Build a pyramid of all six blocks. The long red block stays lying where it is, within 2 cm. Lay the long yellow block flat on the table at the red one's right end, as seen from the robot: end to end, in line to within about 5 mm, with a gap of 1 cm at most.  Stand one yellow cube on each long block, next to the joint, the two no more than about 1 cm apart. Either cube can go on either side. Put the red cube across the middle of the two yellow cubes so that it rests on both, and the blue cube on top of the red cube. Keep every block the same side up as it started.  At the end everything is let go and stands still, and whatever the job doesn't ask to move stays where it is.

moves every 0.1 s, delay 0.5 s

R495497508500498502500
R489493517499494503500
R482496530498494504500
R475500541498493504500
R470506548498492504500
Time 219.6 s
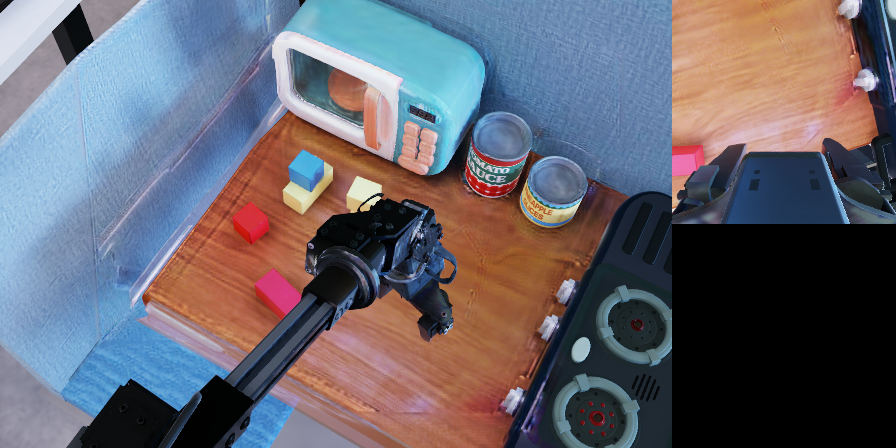C561 R518681331517599501433511574052

R468509549497492505500
R467513550496491505500
R467516549496492504500
R467520548497492504500
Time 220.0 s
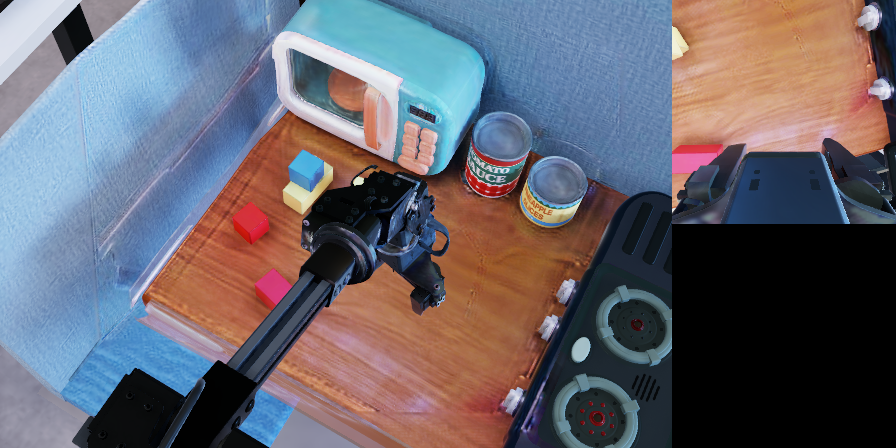C561 R514679339514599503430508571052

R467523547497492504500
R471526540496493503500
R475529533496494503500
R482525521497495502500
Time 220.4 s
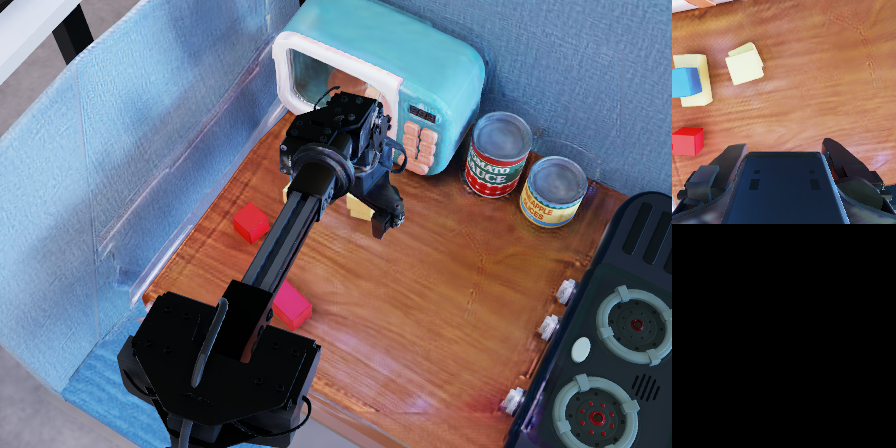C561 R505681359507600504423503564052

R488521512498496501500
R492512506498497501500
R494506502
R495503501
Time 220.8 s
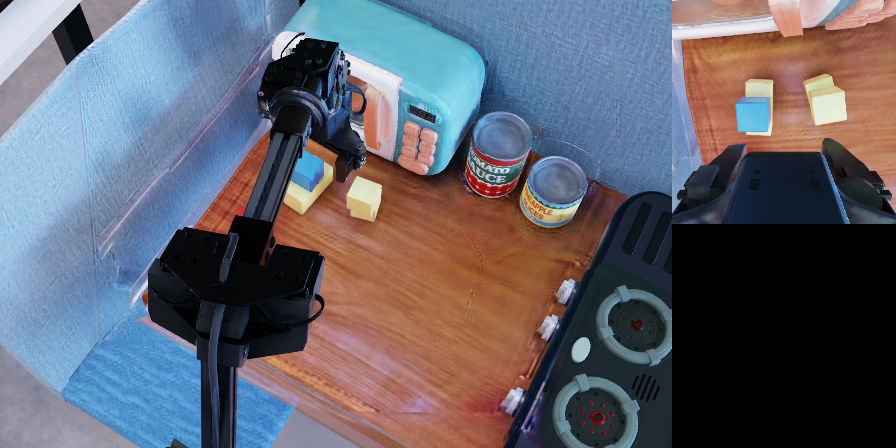C561 R496688377502600503418500557052

R494502501
R494502501
R495502501
R496502500
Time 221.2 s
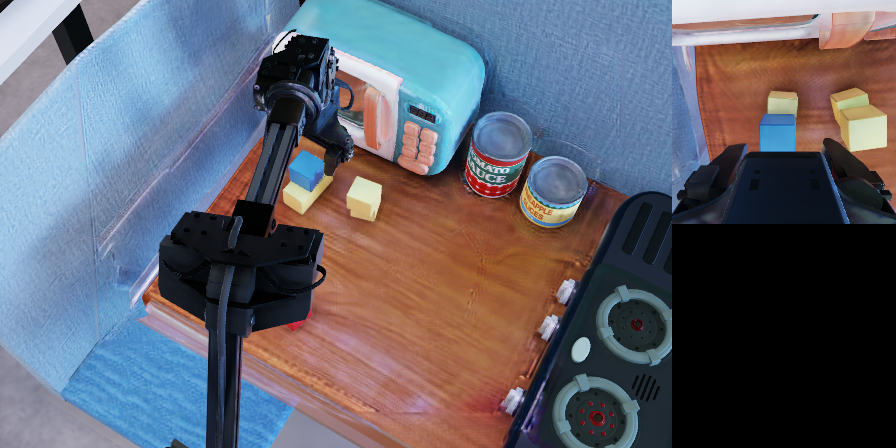C561 R493694382500600502417499555052

R498501499
hold
hold
hold
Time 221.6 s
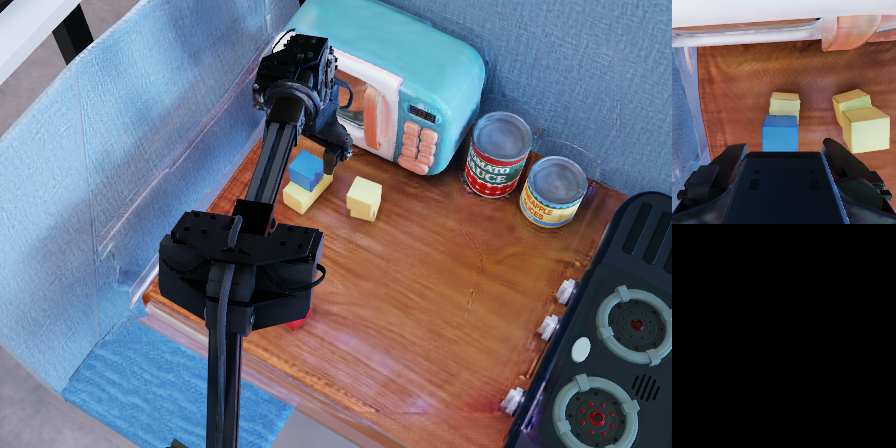C561 R493694382500600502416499555052

hold
R501509498500501499500
R502518497499501499500
R501521499
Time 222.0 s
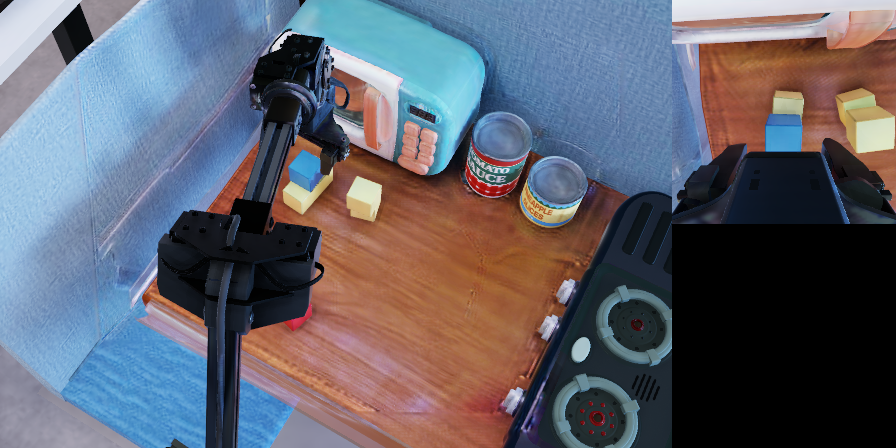C561 R492695382500600501416499554052

R501523499
R501517499
R501512499
R501506499
R501503499
R501502500
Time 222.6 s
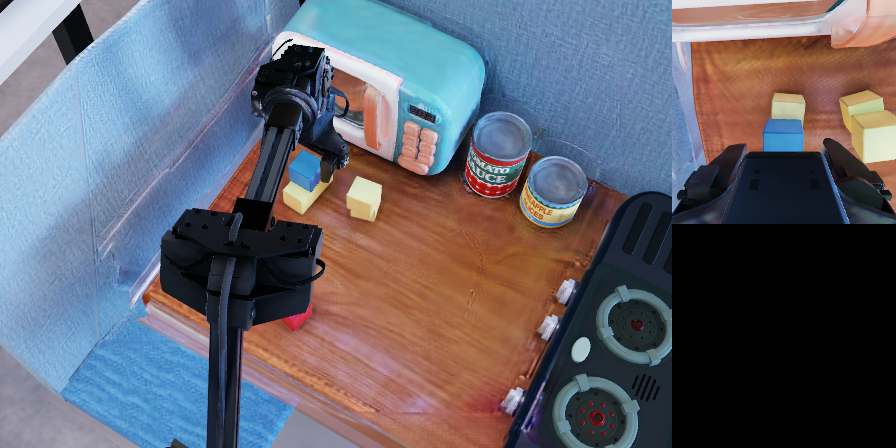C561 R492700382500600500416500554052

R501502500
hold
hold
hold
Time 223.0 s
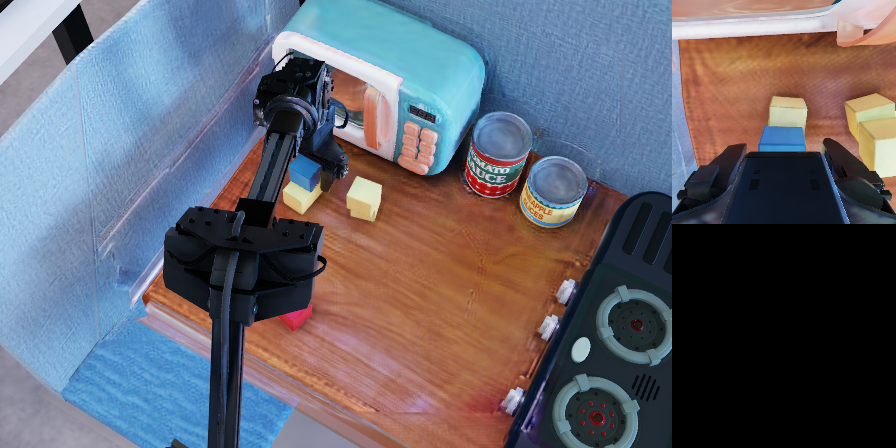C561 R492703382500600500416500554052

hold
R501500500500500499465
R500500500500500499465
R501500500500500499479
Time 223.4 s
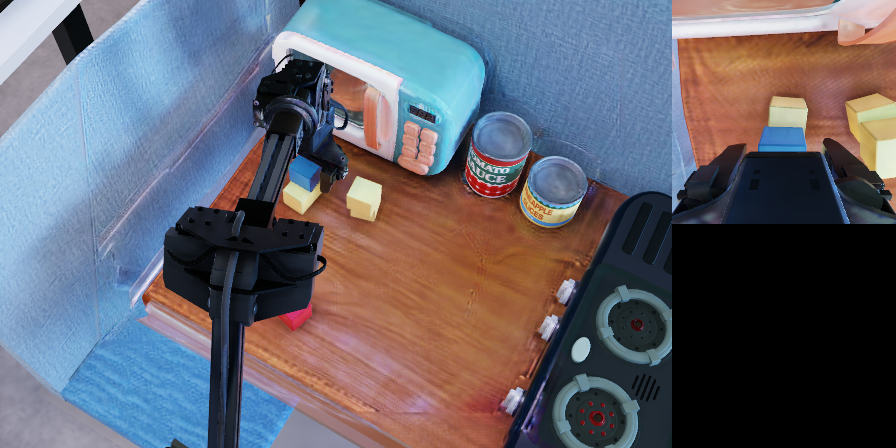C561 R492704382500600500416500554052

R501500501500500500488
R501500500500500500488
R500500500500500500488
R499490496500502500490
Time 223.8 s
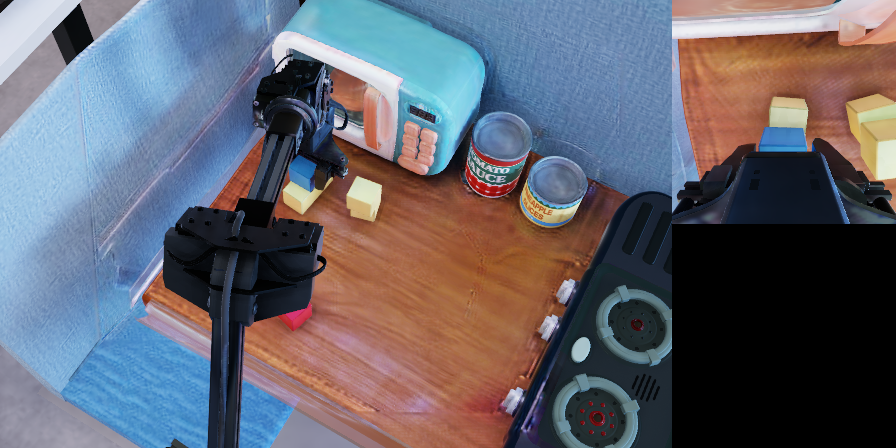C561 R492704382500600500416500554034

R498479493
R495482475501505500490
R492486461502508500490
R508495455502510500490
R526501454502511499490
R534510463500509500490
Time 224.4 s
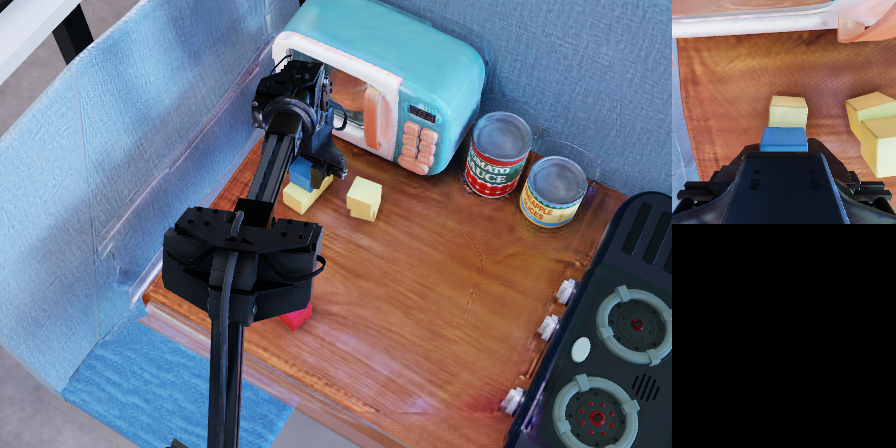C561 R491703381500600500417500555029

R539515473499508500490
R527515484500506500490
R516513490500503500490
R507513495
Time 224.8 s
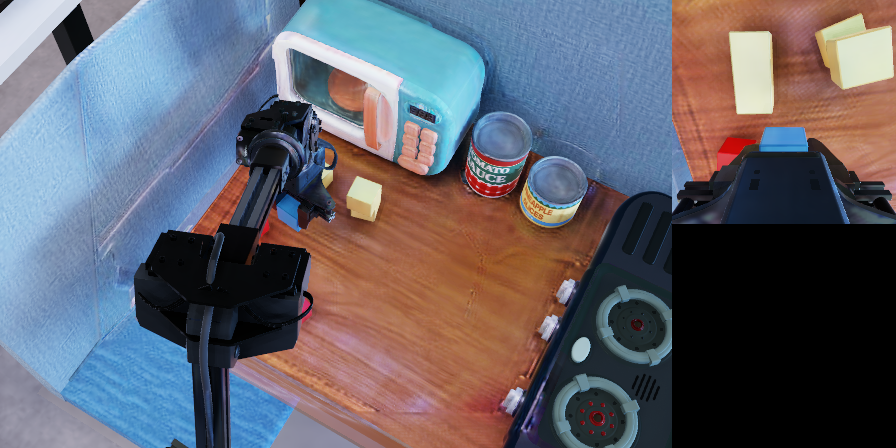C561 R490702366500600499422500563029

R503514497
R502511498
R502507499
R503503499500500500523
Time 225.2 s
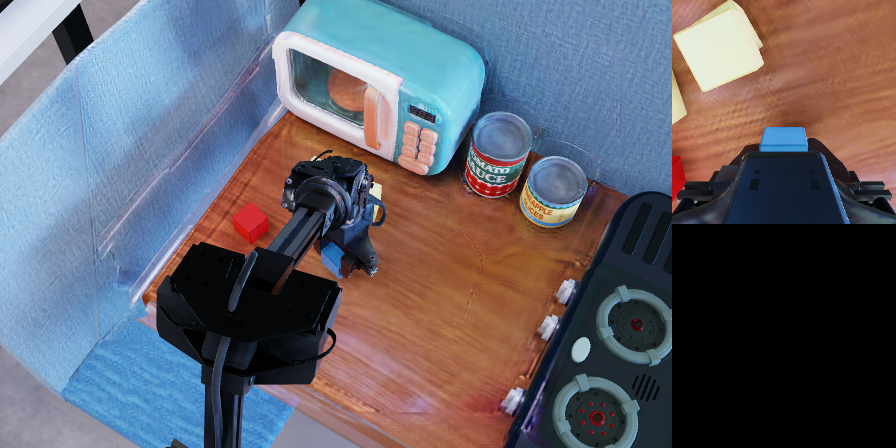C561 R501707356501600500431500572029

R503501499500500500523
R502501499500499500515
R502500499
R502500499
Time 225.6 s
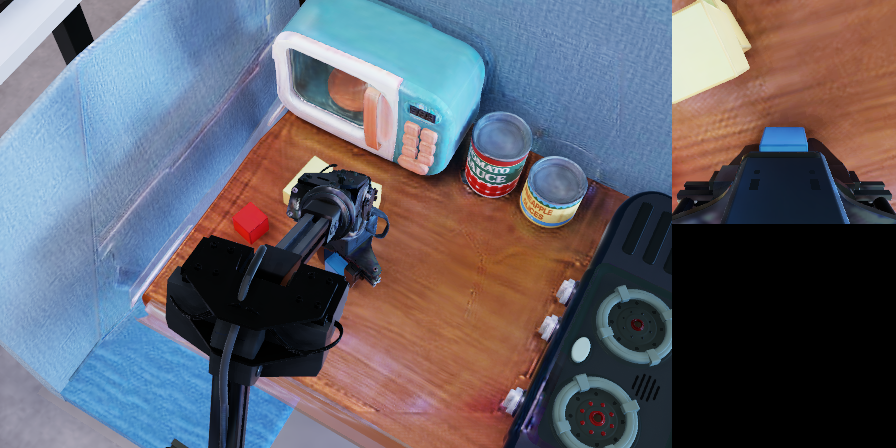C561 R502711355501600500431500572029

hold
hold
hold
hold
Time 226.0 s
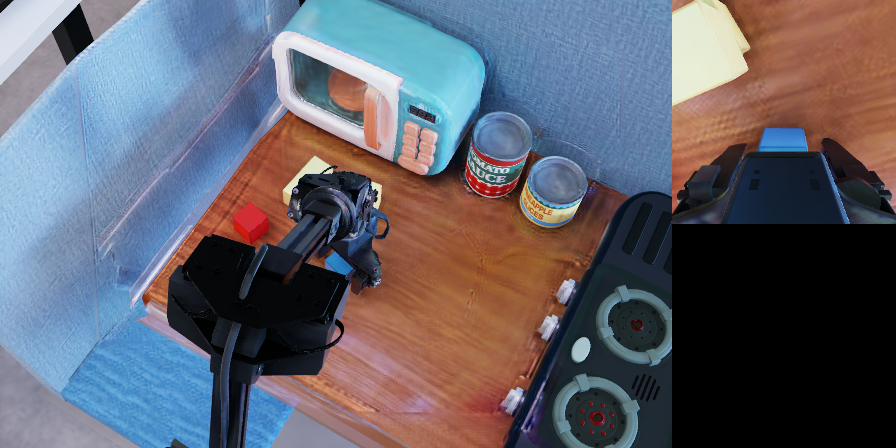C561 R502712355501600500431500572050

hold
hold
R498488504
R496477507501500500500
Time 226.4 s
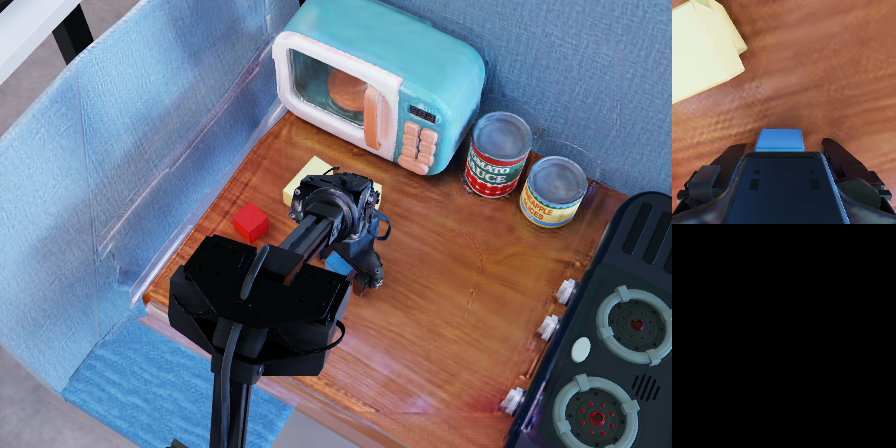C561 R503712355501600500431500572050

R492467512502498500500
R490458519503496500500
R484463531501495501500
R479470540501495501500
R475484546501494501500
R472498546499493501500
R476515537499493501500
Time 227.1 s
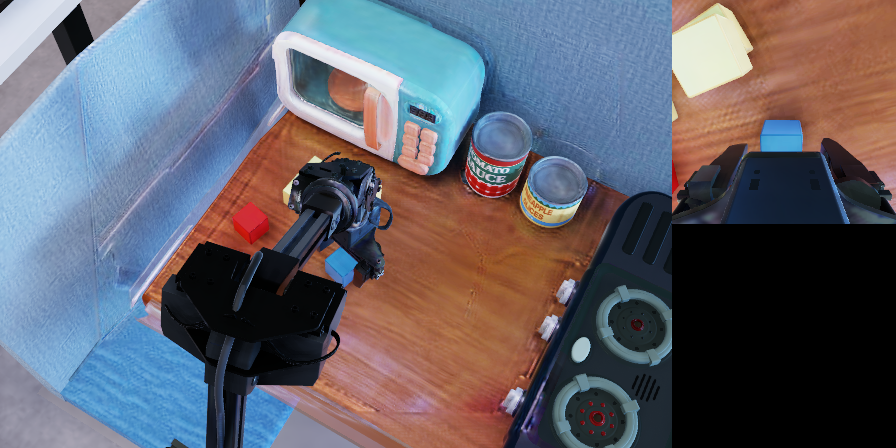C561 R502705356500600499430501571050

R480527528500494501500
R487527515499497502500
R492521507
R494509505
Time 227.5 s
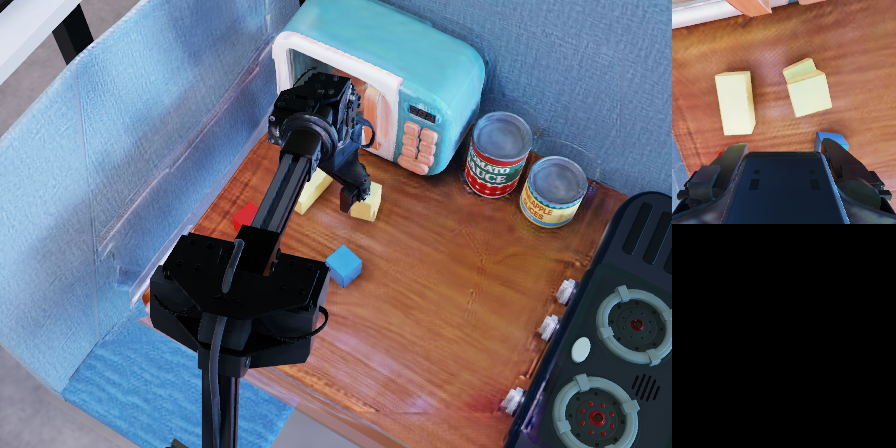C561 R497693373502600502423500564050

R494502503
R494499503
R494499503
R494499503
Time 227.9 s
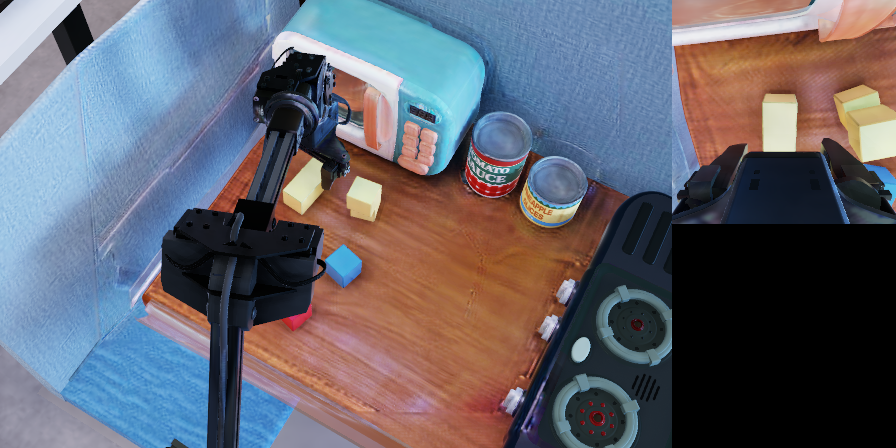C561 R493701381501600499419501559050

R494499503
R496500501
R497500500
hold
hold
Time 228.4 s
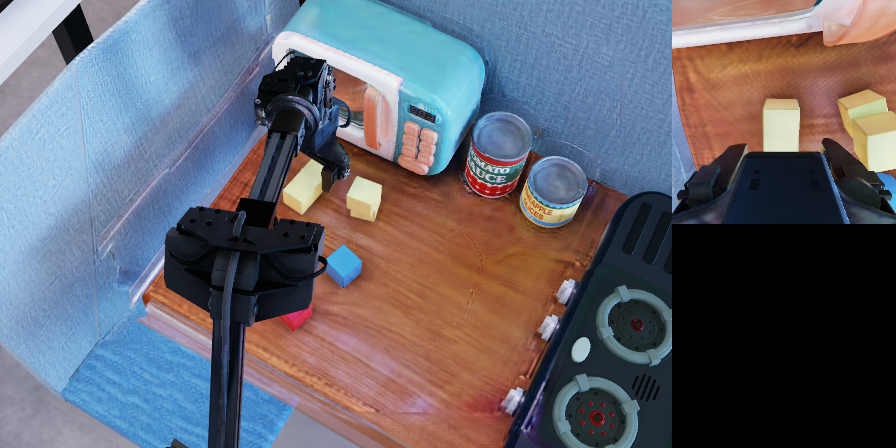C561 R493703382501600499419501559050

hold
hold
R500509498499501500500
R500517497499502500500
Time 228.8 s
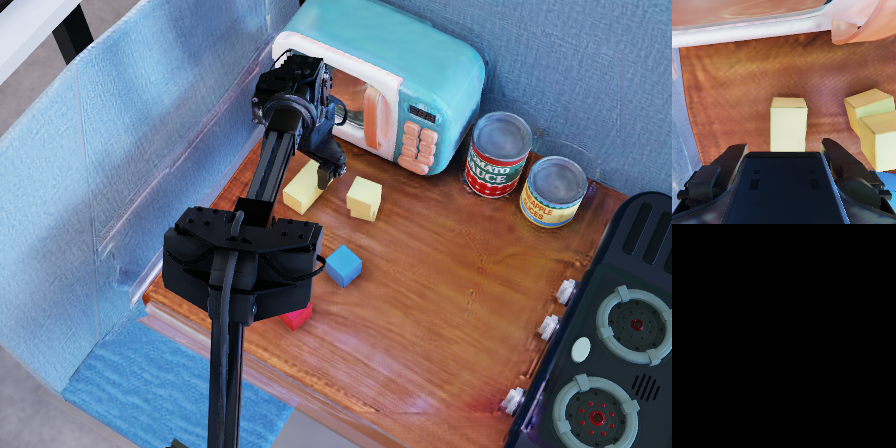C561 R491702383500600500419500559050

R500520497
R500520497
R500515497
R500510497
R500506498
R500503498
R500502498
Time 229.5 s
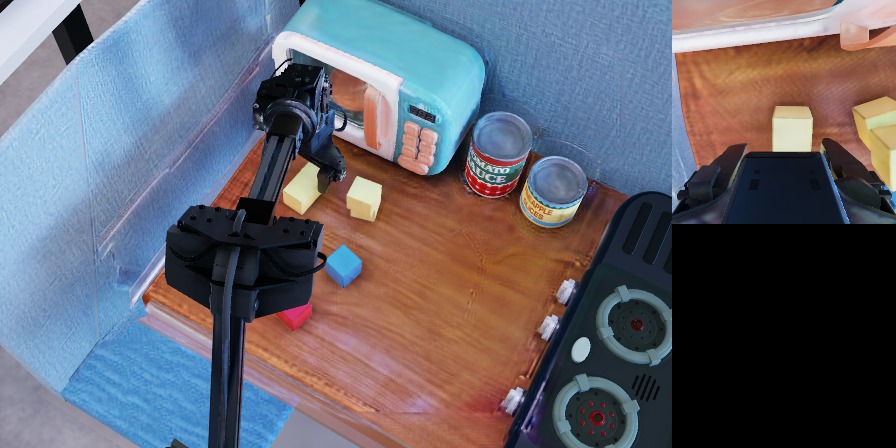C561 R492707384500600502419499559050

R500501498
R500501498
R500502498
hold
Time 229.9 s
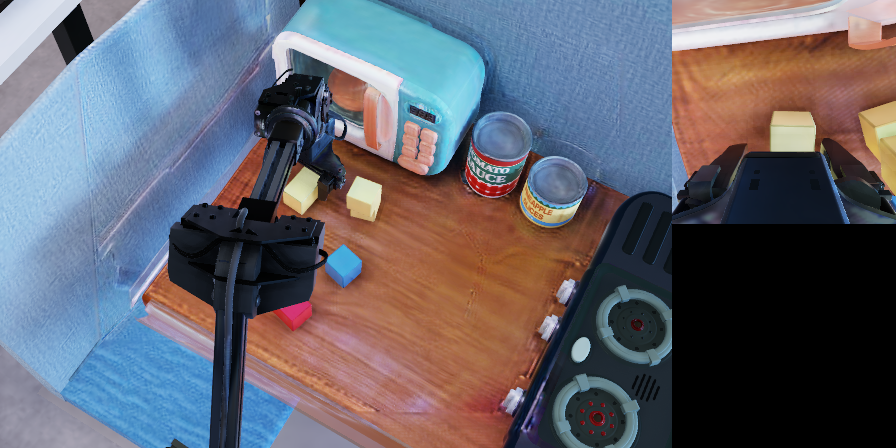C561 R492710383500600501419499559050

hold
R500500499500500500465
R500501499500500500465
R500500500500500500478
R501500500500500500487
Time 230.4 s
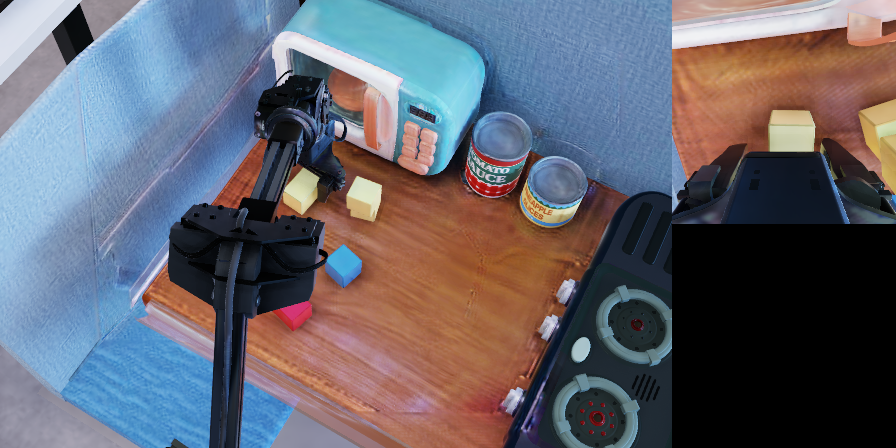C561 R491710383500600501420499560050

R500500500500500500487
R500499501500500500487
hold
hold
